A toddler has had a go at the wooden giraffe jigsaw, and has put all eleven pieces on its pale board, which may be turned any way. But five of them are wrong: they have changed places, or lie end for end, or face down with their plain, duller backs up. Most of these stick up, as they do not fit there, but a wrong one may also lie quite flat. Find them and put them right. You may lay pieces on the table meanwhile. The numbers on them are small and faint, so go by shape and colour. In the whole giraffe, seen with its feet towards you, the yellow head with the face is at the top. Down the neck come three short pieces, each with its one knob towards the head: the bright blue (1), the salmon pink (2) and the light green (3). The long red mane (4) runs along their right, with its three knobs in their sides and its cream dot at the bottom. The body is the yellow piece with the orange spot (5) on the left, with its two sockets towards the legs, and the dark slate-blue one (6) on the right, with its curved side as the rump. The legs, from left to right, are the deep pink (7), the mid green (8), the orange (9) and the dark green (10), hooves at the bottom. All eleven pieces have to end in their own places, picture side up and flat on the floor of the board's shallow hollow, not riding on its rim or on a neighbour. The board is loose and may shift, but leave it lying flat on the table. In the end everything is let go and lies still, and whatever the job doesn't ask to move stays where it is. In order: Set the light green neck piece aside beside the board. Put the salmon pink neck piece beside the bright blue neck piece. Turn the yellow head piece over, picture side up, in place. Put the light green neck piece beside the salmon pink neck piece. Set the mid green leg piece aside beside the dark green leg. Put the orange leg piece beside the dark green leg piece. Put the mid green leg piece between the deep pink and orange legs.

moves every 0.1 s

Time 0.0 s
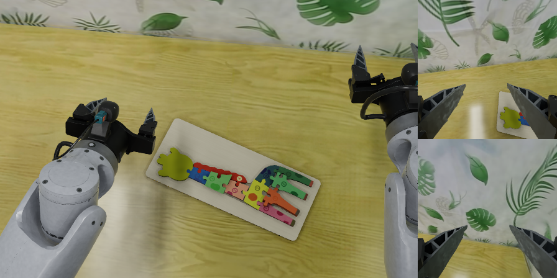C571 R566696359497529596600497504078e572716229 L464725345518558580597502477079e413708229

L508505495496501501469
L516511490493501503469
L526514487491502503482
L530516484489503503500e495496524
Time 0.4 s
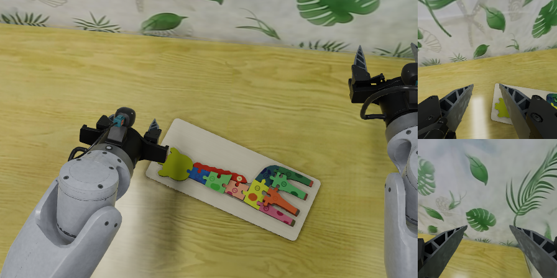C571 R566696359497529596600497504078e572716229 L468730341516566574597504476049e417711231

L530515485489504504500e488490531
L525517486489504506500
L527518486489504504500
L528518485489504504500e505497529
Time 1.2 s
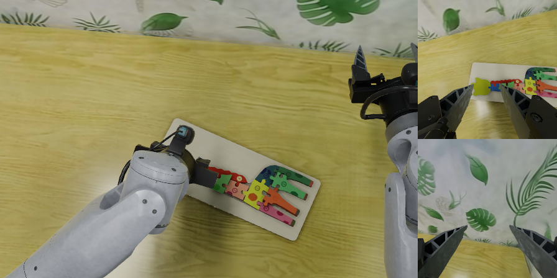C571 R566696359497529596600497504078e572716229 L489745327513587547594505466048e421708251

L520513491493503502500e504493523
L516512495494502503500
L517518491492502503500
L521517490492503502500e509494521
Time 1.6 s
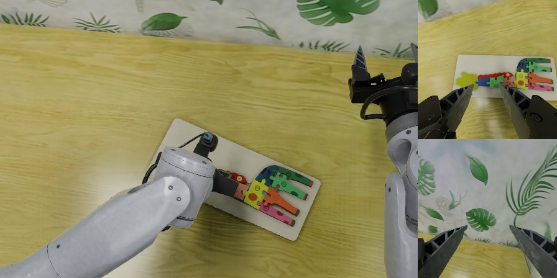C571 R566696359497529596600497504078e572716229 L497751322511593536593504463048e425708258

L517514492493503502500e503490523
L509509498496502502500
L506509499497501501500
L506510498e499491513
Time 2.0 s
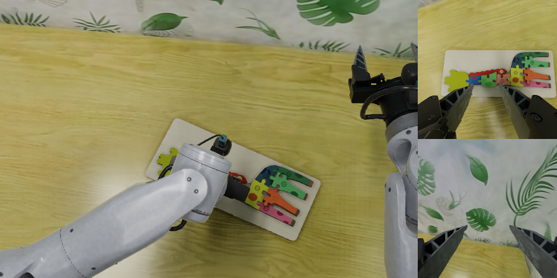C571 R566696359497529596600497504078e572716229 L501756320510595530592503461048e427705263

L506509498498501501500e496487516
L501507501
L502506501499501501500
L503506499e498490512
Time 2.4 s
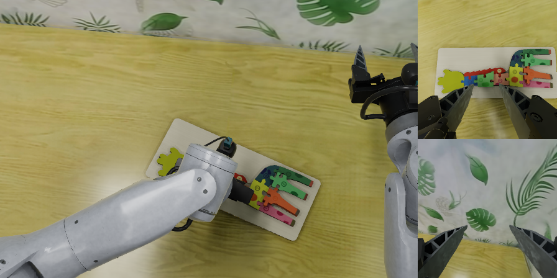C571 R566696359497529596600497504078e572716229 L503759320510596528591503460048e427702267

L504506499498500500500e497487516
L500505501
L500503502
Le500496505
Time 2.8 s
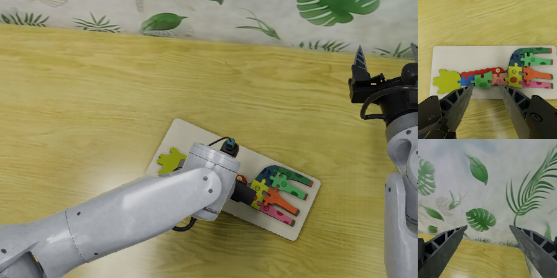C571 R566696359497529596600497504078e572716229 L503760320509596527591502460048e426699271

Le499496505
hold
hold
hold
L499505504
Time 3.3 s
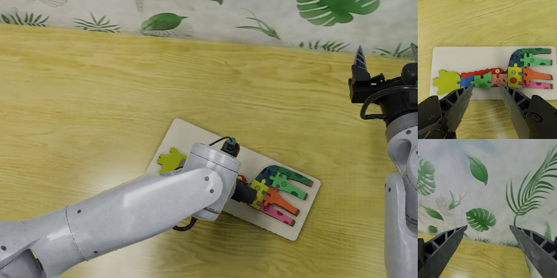C571 R566696359497529596600497504078e572716229 L503761320509596527591502459048e426698272

L499508509
L498506508e500489512
L500505506500499501500e499486514
L497505507
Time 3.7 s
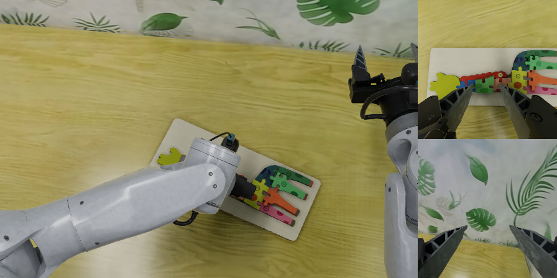C571 R566696359497529596600497504078e572716229 L503764323509596526592503460048e426695275

L499506506
L501506505
L500505504e500492508
L500504503e499490509
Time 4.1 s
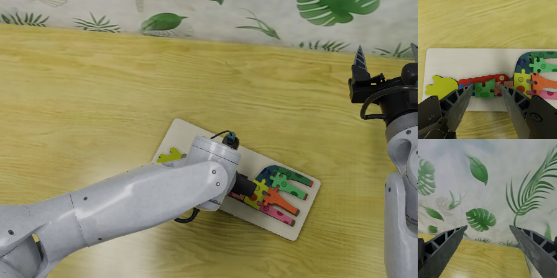C571 R566696359497529596600497504078e572716229 L503766324509596526592502460048e427694276

L498503504
L499503502
L500503501
hold
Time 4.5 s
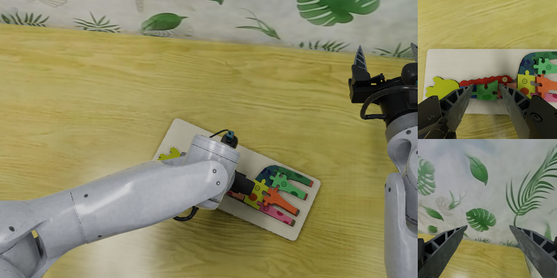C571 R566696359497529596600497504078e572716229 L503767325508596527592503460048e427693278

Le500496504
Le500496504
hold
hold
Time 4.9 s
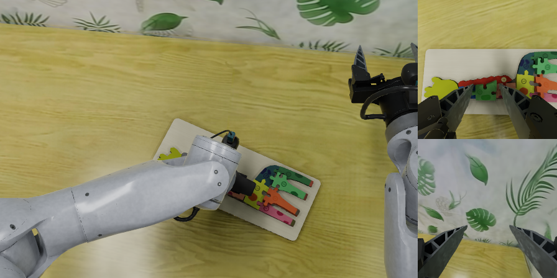C571 R566696359497529596600497504078e572716229 L503767325508596527592503460048e427692278

hold
L500500500501500500482
L500500500501500500482
L501500500500500500491
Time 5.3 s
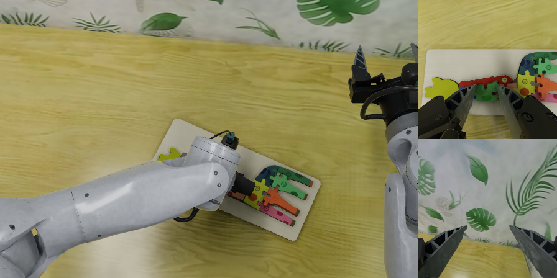C571 R566696359497529596600497504078e572716229 L503767325508596527592504460038e427692278

L501500500500500500493
L500500500500500500493
L500500500500500500493
L501498500
L501495501
L501494501
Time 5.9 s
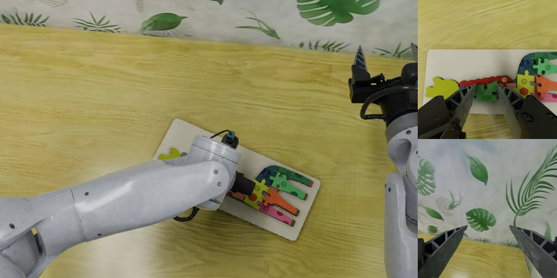C571 R566696359497529596600497504078e572716229 L503766325508596527592504460038e427692279

L500494501
L500493501
L500492502e498491506
L497491489496500501490e496489507
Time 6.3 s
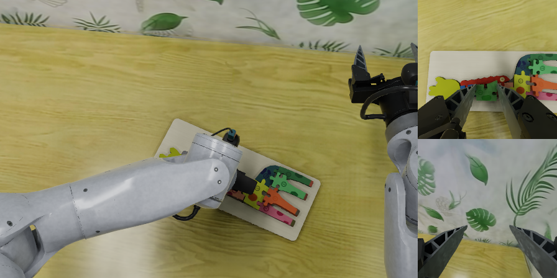C571 R566696359497529596600497504078e572716229 L503764324508596525592503461038e426690280

L494490476492500502490
L493496470490500502504
L493502470490500502500
L494504473491500502490e497491505
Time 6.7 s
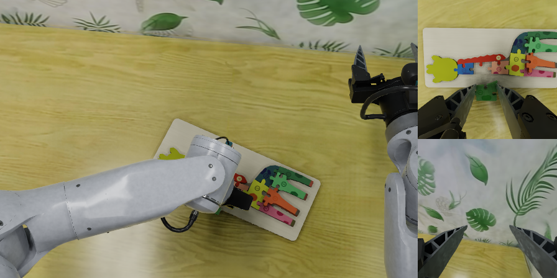C571 R566696359497529596600497504078e572716229 L500763312505599511592500461038e424688280

L495505476492501502490e497488507
L495502489496501502504
L497505492497500501500
L498508492497500501490
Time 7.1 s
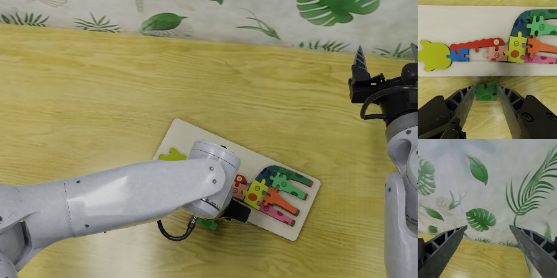C571 R566696359497529596600497504078e572716229 L499765306503600505592500460038e424685282

L497509491e501493505
L499507492498500501504e500491506
L497505496498500501500
L498505496498500500490
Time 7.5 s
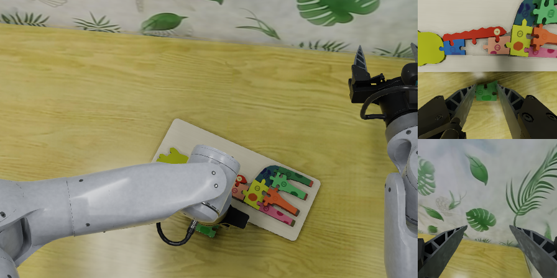C571 R566696359497529596600497504078e572716229 L498767304502600502592499460038e424684283

L498505495
L499506496499500501504e501495504
L499506498e502494505
L499502501500500500490
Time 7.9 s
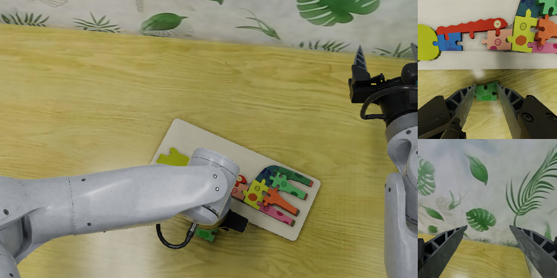C571 R566696359497529596600497504078e572716229 L498770302501600500592499460038e424683284

hold
L500500501500500500504
hold
L500500501500500500490
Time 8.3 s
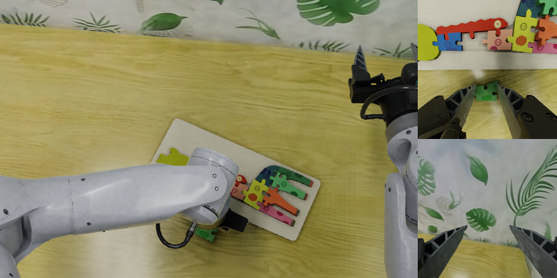C571 R566696359497529596600497504078e572716229 L498770302501600500592499460038e424682284

L500499501500500500514
L500499501500500500510
L500496500500500500506
L500493500
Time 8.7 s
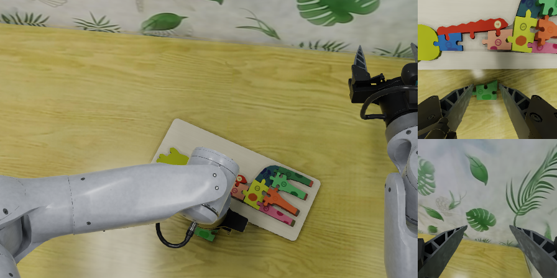C571 R566696359497529596600497504078e572716229 L498769302501600500592499460048e424682284

L501494501
L500497501e500494503
Le500495503
hold
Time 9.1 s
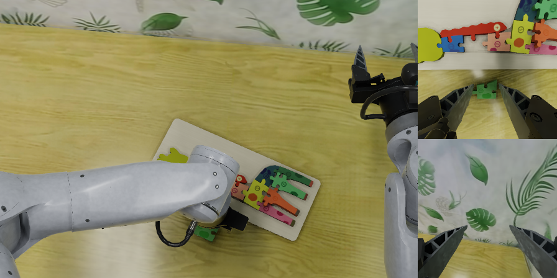C571 R566696359497529596600497504078e572716229 L498768303501600500592499460048e424680285

hold
hold
L501495501500503500467
L501491503500507500467
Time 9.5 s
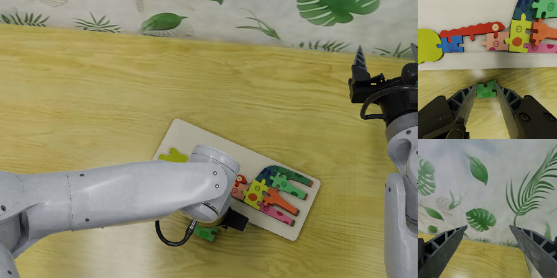C571 R566696359497529596600497504078e572716229 L498767303501600500590499457026e424680285

L502490507501513500481
L503492508501518500500
L504494509501519501500
L504495510501519501500e509484512
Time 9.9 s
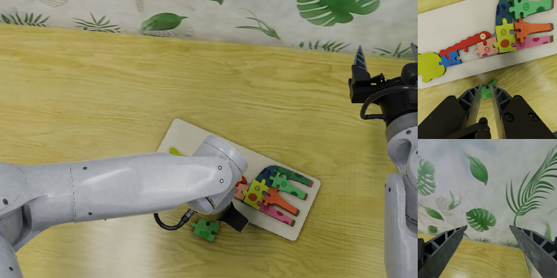C571 R566696359497529596600497504078e572716229 L499764305501600500576499435016e426677288

L504496510501519500500e508482512
L501496512501520501500
L501498511501519501500
L503498510501519501500
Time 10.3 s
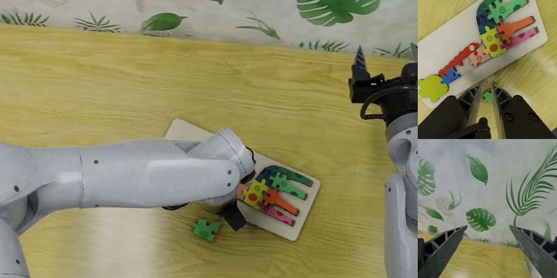C571 R566696359497529596600497504078e572716229 L501763308502600499555498416016e430669292

L500497512502520502500e521458518
L500497514502520502500
L500498513502519502500
L501499510501519501500
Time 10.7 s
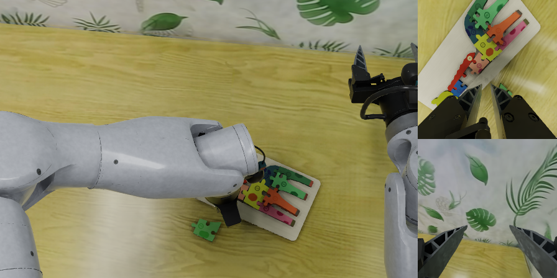C571 R566696359497529596600497504078e572716229 L502762312501600501528500404016e437657297

L502500510501519501500e522473508
L501500511501519501500e527468508
L499499513502520502500
L500500513502520502500
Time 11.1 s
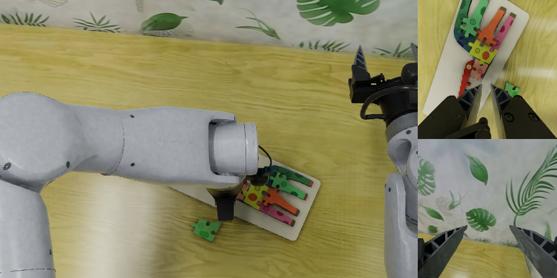C571 R566696359497529596600497504078e572716229 L504762315501600501500501400016e446648299

L501501511501520502500
L501502511501520501500
L501503511501518501500
L500503509501515502500e517493500
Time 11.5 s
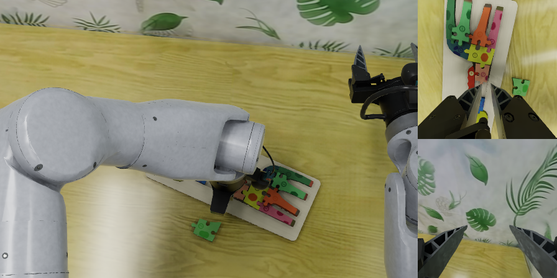C571 R566696359497529596600497504078e572716229 L505764319501600501472501404016e453644299

L501503507501512501500
L500504506501509501500
L499505505501507501500
L500506504500506501500
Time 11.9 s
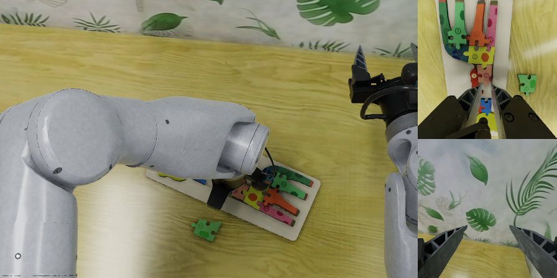C571 R566696359497529596600497504078e572716229 L506765321500600502460502408016e456644299

L500505502500504500500
L500503501
hold
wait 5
L499503500
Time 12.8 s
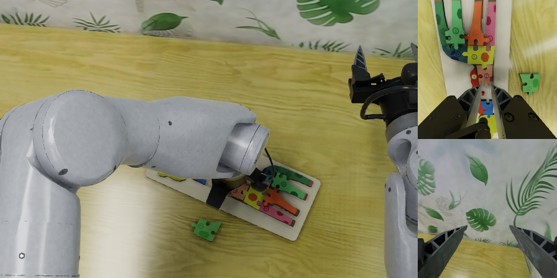C571 R566696359497529596600497504078e572716229 L506766321501600502458502409016e457644299

L499506501
L499506501
L500505501
L500504501
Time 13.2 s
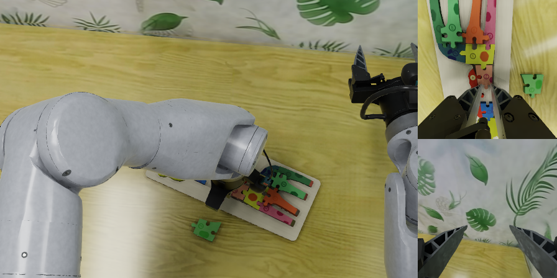C571 R566696359497529596600497504078e572716229 L505768321501600502458502409016e458646299

L500502500
hold
hold
hold
L500500500499500500485
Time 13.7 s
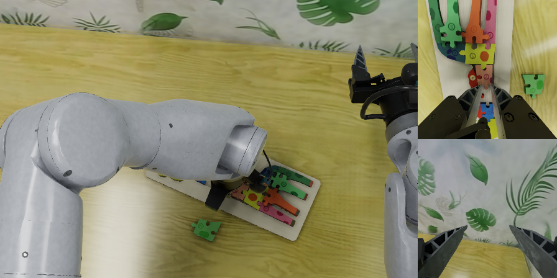C571 R566696359497529596600497504078e572716229 L505769321501600501458502409010e458646299

L500500500499500500485
hold
hold
hold
L500498501
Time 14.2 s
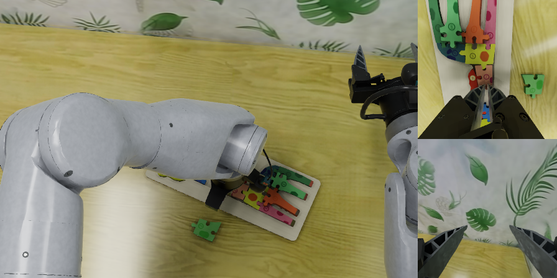C571 R566696359497529596600497504078e572716229 L505769321501600501458501409005e458646299

L500496501
L501494502
L501493501
L501493501
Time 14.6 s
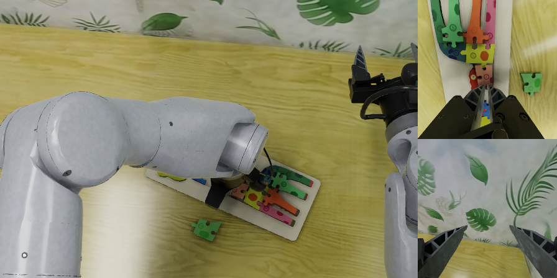C571 R566696359497529596600497504078e572716229 L505767321500600501457501410005e457645299

L501492501
L492485505
L482479508500500501497
L481489509
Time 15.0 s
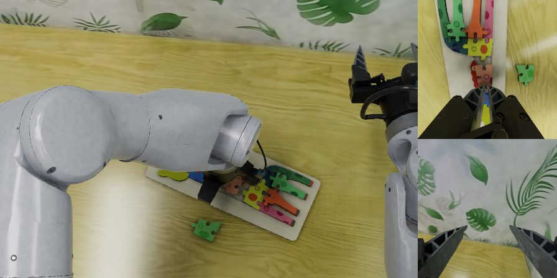C571 R566696359497529596600497504078e572716229 L501762323500600501457500410005e455641299

L487501506
L490506503
L492506503
L493505503
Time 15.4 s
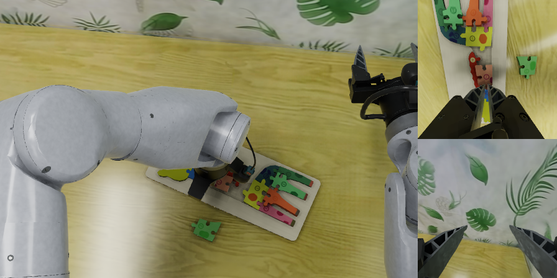C571 R566696359497529596600497504078e572716229 L497764324499600501457500410005e453641299

L494505502
L495504502
L497504502
L499504502
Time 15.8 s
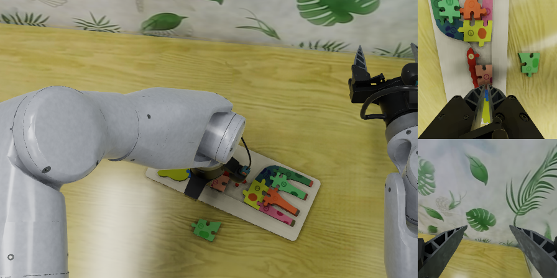C571 R566696359497529596600497504078e572716229 L496766325499600501457500410005e452642299

L500503501
L500503501
hold
hold
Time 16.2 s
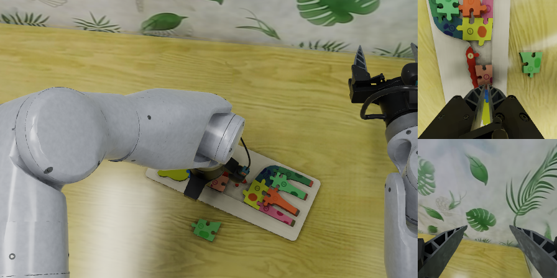C571 R566696359497529596600497504078e572716229 L496767325499600501458500409005e453643299

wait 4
L500500500500502501497
L500500500500503501497
hold
L499500500
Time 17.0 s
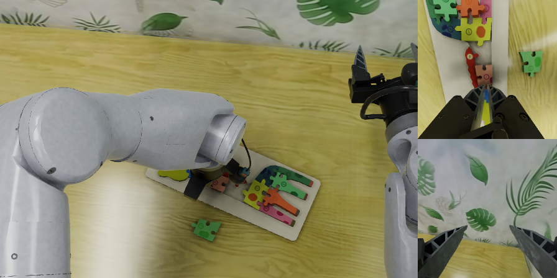C571 R566696359497529596600497504078e572716229 L496767325499600501455500410005e453643299

L499501501
L500502501
L500504500
L500504499
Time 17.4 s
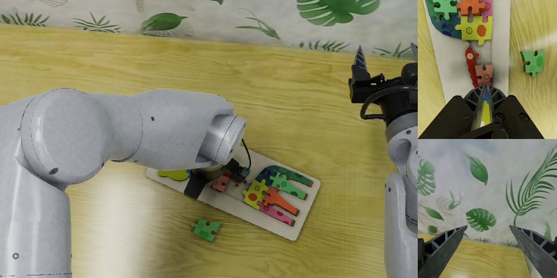C571 R566696359497529596600497504078e572716229 L496768325499600501455500410005e454644299

L500503499
hold
hold
hold
L500500500500500500514
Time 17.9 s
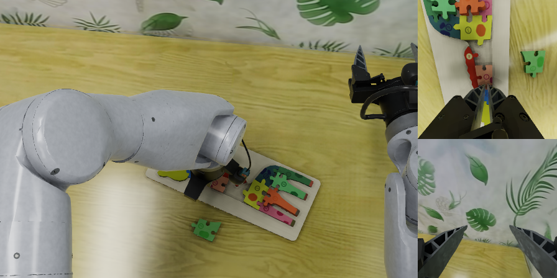C571 R566696359497529596600497504078e572716229 L496768325498600501455500411006e454644299

L500499500500500500508
L500496500
L500492500
L500493500
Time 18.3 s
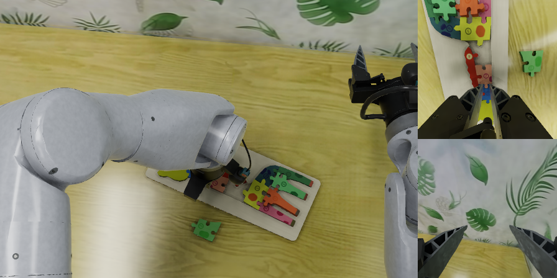C571 R566696359497529596600497504078e572716229 L496767325498600501455500411012e454643299

L500497501
hold
hold
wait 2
L496492502500500499517
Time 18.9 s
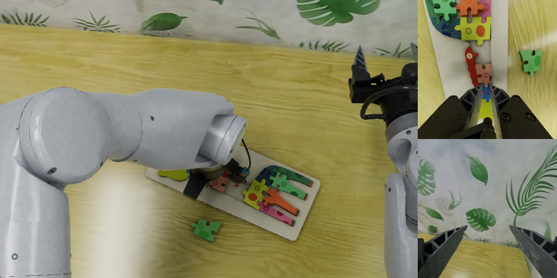C571 R566696359497529596600497504078e572716229 L495766325498600501455500411016e453642299

L491485504500500499517
L479486509500500500510
L470490513
L471494511
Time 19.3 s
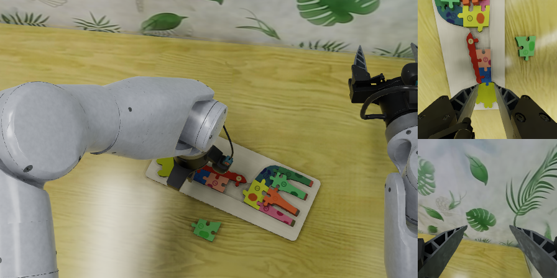C571 R566696359497529596600497504078e572716229 L488761329499600500455500411029e448638298

L475499510500499500500
L477502509
L477503509
L482503506e487505498
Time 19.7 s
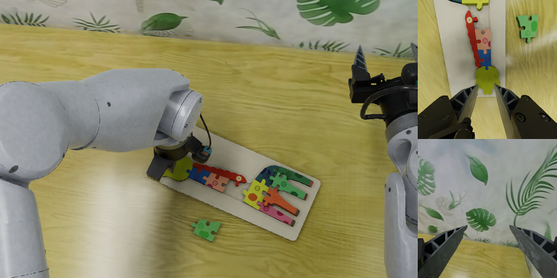C571 R566696359497529596600497504078e572716229 L480762332500600500455500411029e444638298

L486503504500499500500e489505498
L491505503
L494506502
L493508501
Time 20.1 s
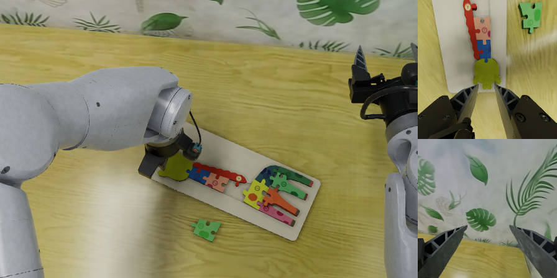C571 R566696359497529596600497504078e572716229 L476763334500600500456500410029e441640298

L494507501
L494507502
L494507502
L495505501
